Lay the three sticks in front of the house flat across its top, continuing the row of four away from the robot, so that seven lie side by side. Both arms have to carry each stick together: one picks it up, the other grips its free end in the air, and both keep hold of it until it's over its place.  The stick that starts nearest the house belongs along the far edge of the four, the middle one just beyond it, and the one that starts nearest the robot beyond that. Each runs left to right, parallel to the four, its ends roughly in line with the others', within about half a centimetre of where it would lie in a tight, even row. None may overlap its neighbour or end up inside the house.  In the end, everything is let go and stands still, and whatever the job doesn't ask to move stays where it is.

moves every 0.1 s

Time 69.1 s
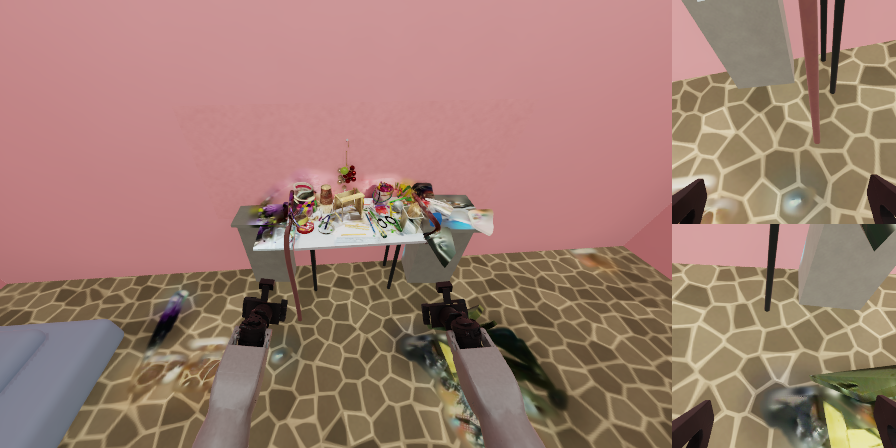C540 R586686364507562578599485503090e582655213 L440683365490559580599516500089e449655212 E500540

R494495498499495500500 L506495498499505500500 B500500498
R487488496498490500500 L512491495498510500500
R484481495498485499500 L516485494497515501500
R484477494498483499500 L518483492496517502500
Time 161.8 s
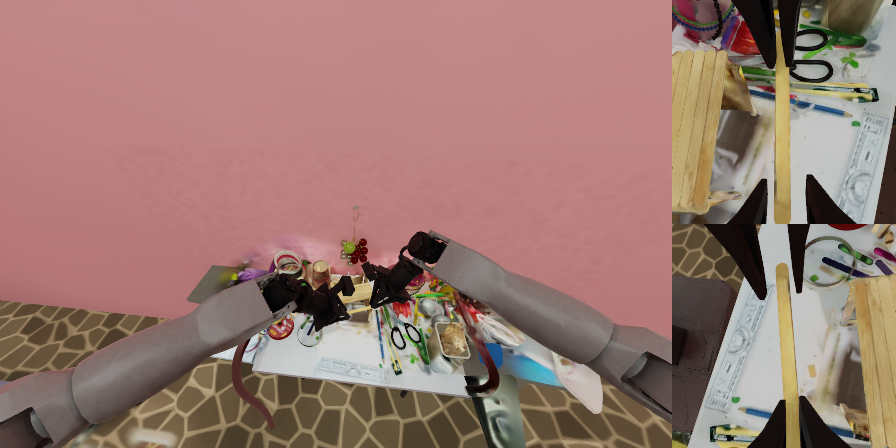C540 R523651336445580476481517597008e629610272 L506653332568572516524498403021e384610256 E500540

hold
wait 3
L500498501
L500497502
L500497502501500500486
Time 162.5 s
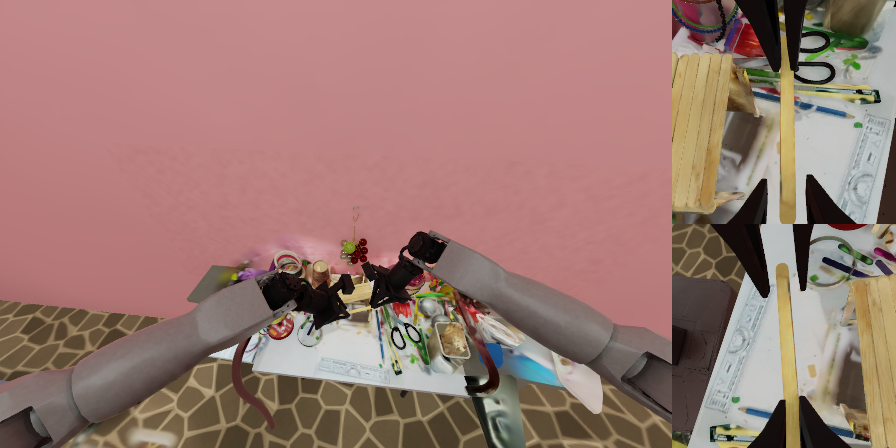C540 R523651336445580476481517597008e629610272 L506652333568571516524499403017e384609256 E500540

L500499501500500500486
L500500500500500500495
hold
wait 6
R497500509505500501500 L496500510505501502500
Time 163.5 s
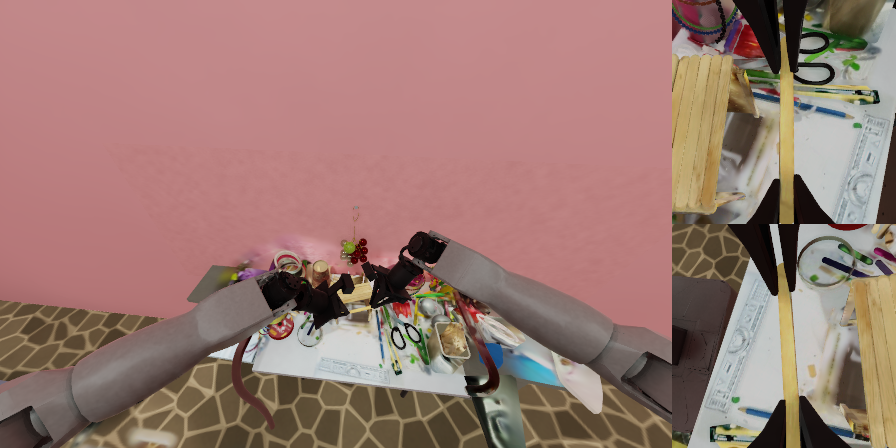C540 R523651337445580476481516597008e629610272 L506651333568571517524500403008e384609256 E500540

R494500518510501503500 L493500519510502504500
R490501527515502505500 L490498530515502505500
R489500532517502506500 L489498533517502505500
R492503518510501504500 L493501519510502503500
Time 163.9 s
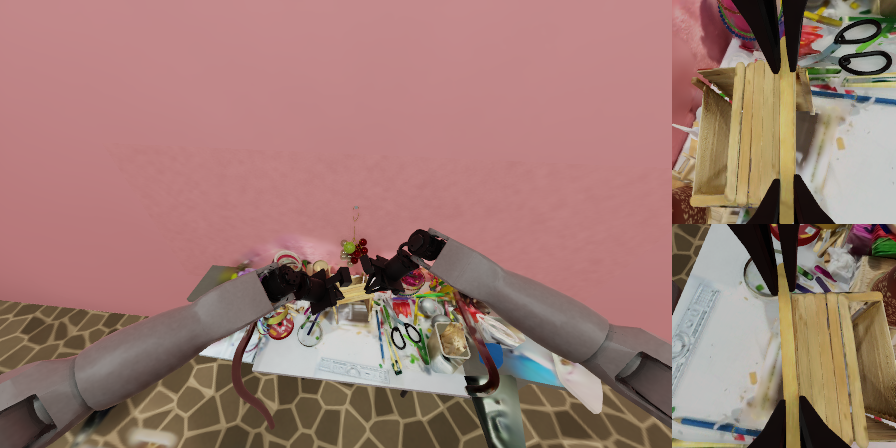C540 R520649347440579493483496598008e627611272 L503650344564571529521520404008e384607259 E500540

R493504514508501503500 L494501516508502503500
R493504517510501504500 L493502519510502504500
R493503518510502504500 L494500520510502504500
R496502512506501502500 L496501512506501502500
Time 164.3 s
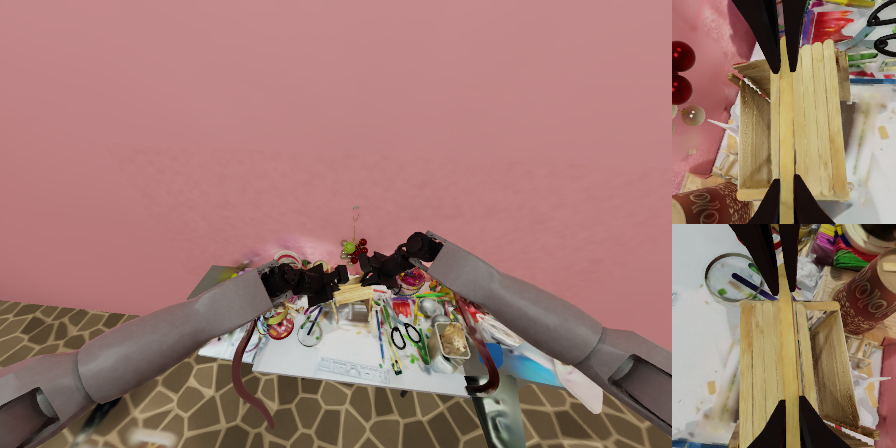C540 R517650354435576505485481597008e625614272 L500650352561569538518535408008e384606260 E500540

R498504509504501501500 L498503510505501502500
R500506509504501501500 L499505510504501502500
R501507508504501502500 L499506509503501502500
R501506507503500501500 L500505507503501501500
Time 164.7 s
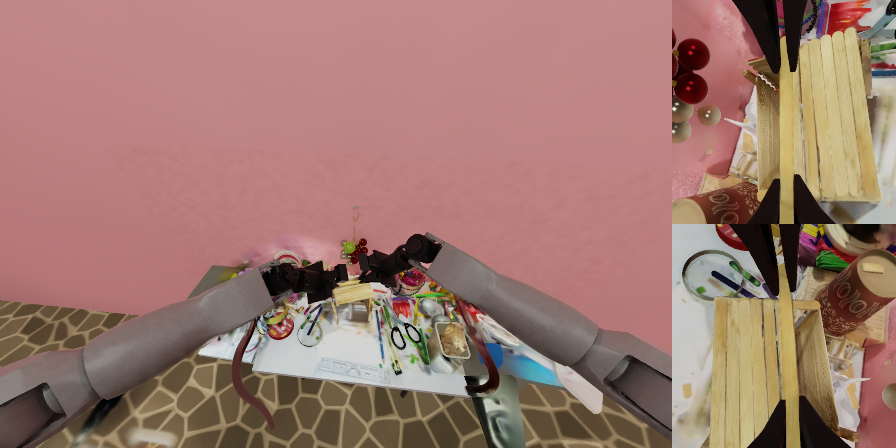C540 R517651358434574510486475596008e625615272 L499651355560568541516540410008e384606261 E500540

R501506506502500501500 L499505507503500501500
R501505507502501501500 L499505507503500501500
R501506507503501500500 L500505507
R501506505 L500505505502500501500
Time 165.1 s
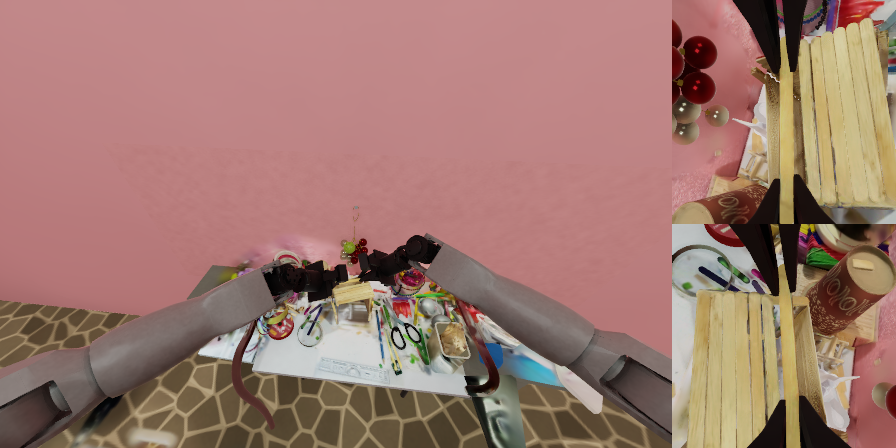C540 R517653361433573513487471595007e624615271 L499653358560567544516544412008e385606262 E500540

R501503503 L499503503
R502502502 L500502500
R501501501 L501502498
L501502498
L501502499
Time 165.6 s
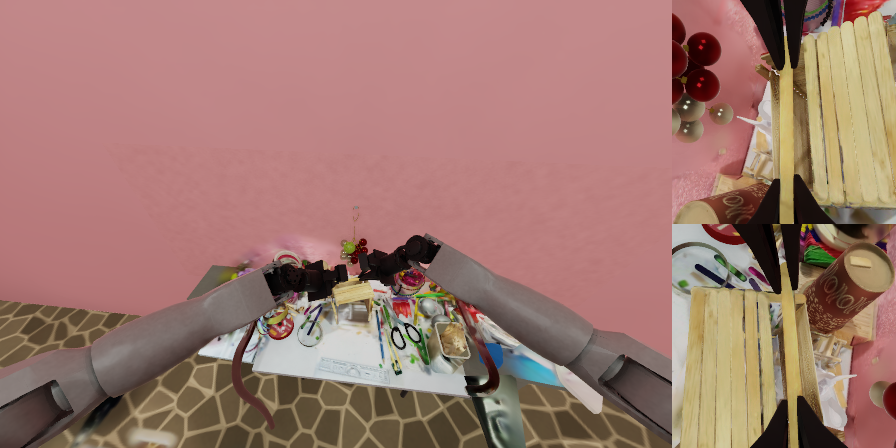C540 R517653361433573513487471595006e624615272 L499653359559567545516545412008e385607262 E500540

L501501499
hold
hold
hold
R506495491498500500521 L502498491495500499500
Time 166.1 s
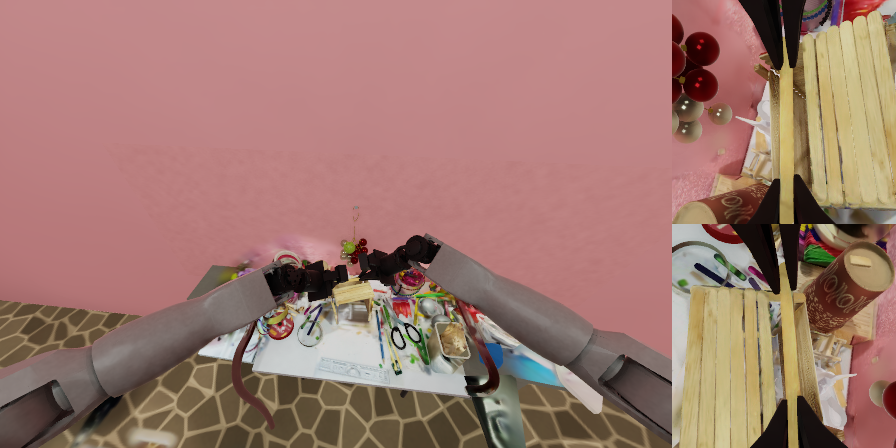C540 R517653361433573513487471595010e624615271 L499653358559567544516544412008e385607262 E500540

R512489482496499500521 L505496482490500498500
R517489472494498499511 L507496473486500497500
R520491471494498498500 L508495470485500496500
R513496480495499499500 L504497481490499498500
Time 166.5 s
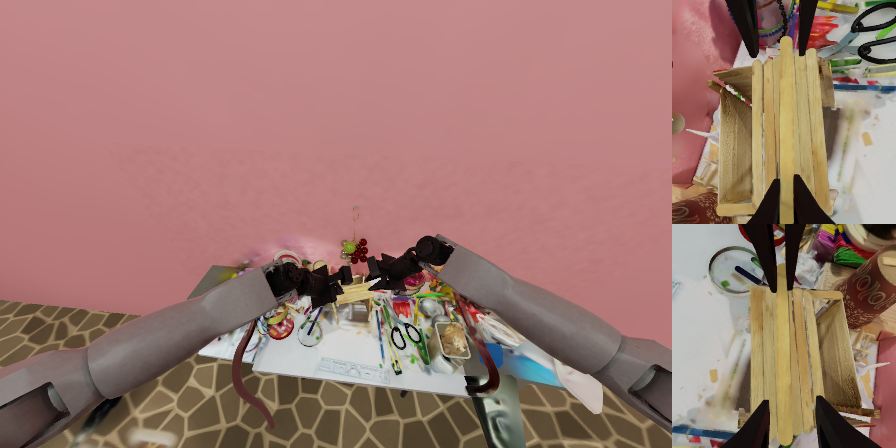C540 R522649351434575506484478596026e630613268 L503652348563572531516527405008e385607262 E500540

R510499481495499499500 L502501482490499498500
R509499479495499499500 L504501479489499497500
R508499477495498499500 L504501479489499498500
R507501487497499499500 L502501487494500499500
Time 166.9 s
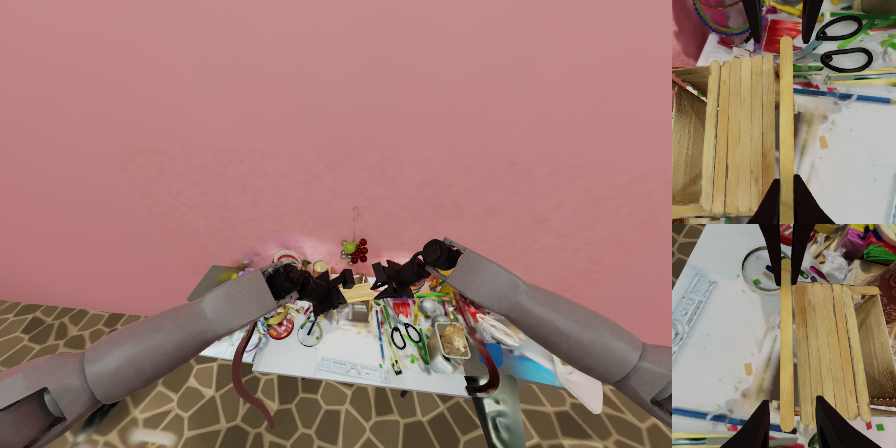C540 R526649344435576501482484597026e634611265 L505652341564574521517513402008e385607261 E500540

R506501490498500500500 L501500490495499499500
R505500488497500500500 L502500490494499498500
R504500487497499500500 L502501489494499498500
R505501490497499499500 L501501491495500499500
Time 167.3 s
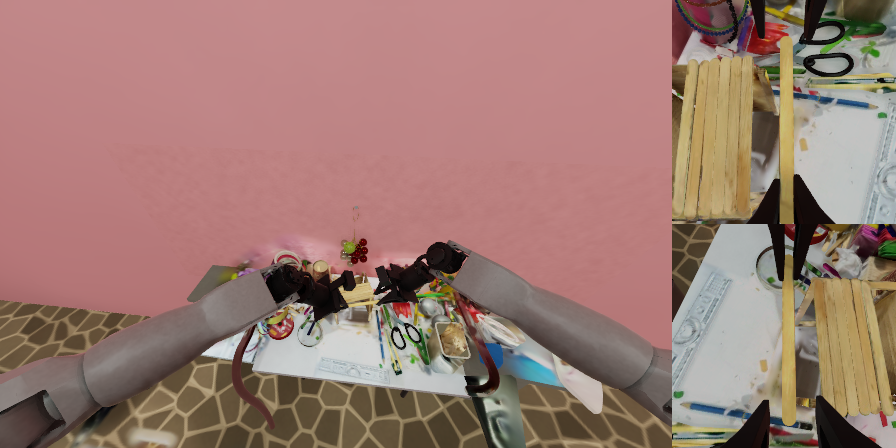C540 R527649341435576498481486597026e636611263 L505652338565574517518507402008e385608260 E500540

R504500491 L501500491496500499500
R503499491 L501499492496499499500
R503500491498500500500 L501500492496499499500
R503501491497500500500 L500501493496499499500
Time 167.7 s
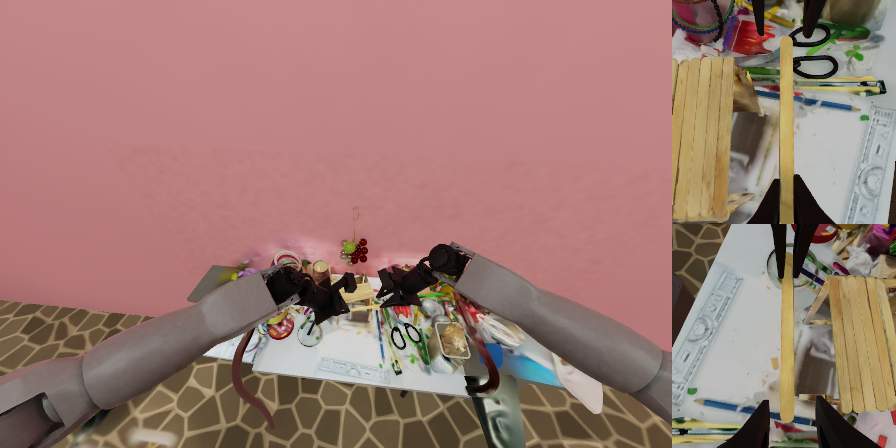C540 R528649338436577497480488597026e638610262 L506652335566574513518502402008e385608260 E500540

R502501495 L500501496
R501500497
hold
R500500498
R500500498
hold
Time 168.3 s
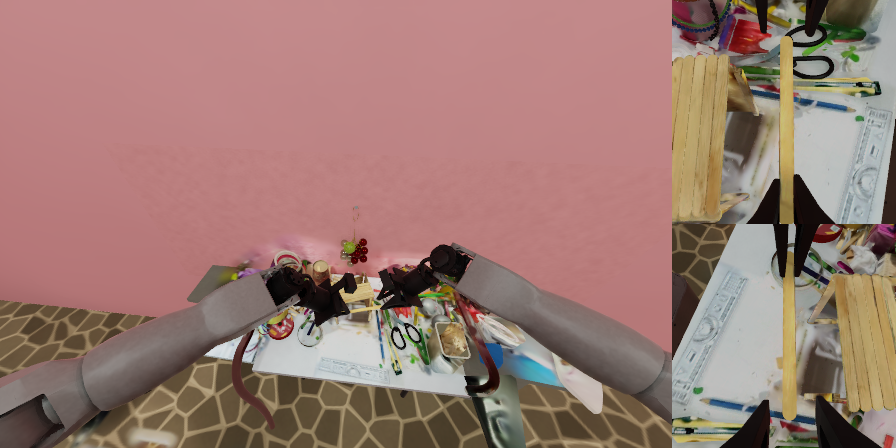C540 R529650337436577495480489597026e638610261 L507653334567574512519499402008e385609259 E500540

hold
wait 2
R498504499500500501496
R496507499499500502500
R495508499
